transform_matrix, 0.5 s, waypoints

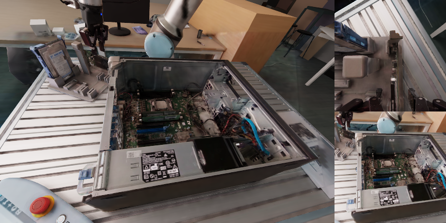R 59 -306 109, 3 -9 -100, -87 49 -7, 44. Camera 693 -158 410, -63 23 -75, 20 97 13
matrix: -0.492 -0.870 0.031 0.059 -0.869 0.488 -0.087 -0.306 0.060 -0.070 -0.996 0.109; gripper: 0.044

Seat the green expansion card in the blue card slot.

matrix: -0.492 -0.870 0.032 0.060 -0.869 0.488 -0.087 -0.308 0.060 -0.071 -0.996 0.075
